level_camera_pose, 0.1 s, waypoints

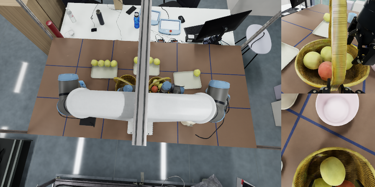R 219 1480 459, 0 99 12, -91 5 -42, 87. L 85 1459 482, 68 70 20, 35 -7 -94, 22. Camera 1587, 0 96 29, 100 0 0
R555870365500599512409505458087 L521865371568570520535493406022

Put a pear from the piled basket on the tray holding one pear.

R555876365500599511409505458088 L521865370567571520536493407000
